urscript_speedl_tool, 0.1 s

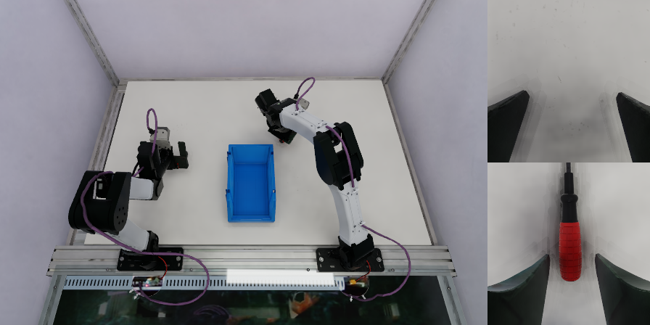R 144 913 622, 38 81 44, 77 -1 -64, 44. L -265 907 549, 11 40 91, 99 -5 -10, 87. Camera 939, -1 87 49, 100 1 0

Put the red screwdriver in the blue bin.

speedl(in_tool([-0.012, 0.000, 0.024, 0.00, 0.00, 0.00]), a=5) # right
rq_move(127) # right
speedl(in_tool([0.000, 0.000, 0.000, 0.00, 0.00, 0.00]), a=5) # left
rq_move(2) # left
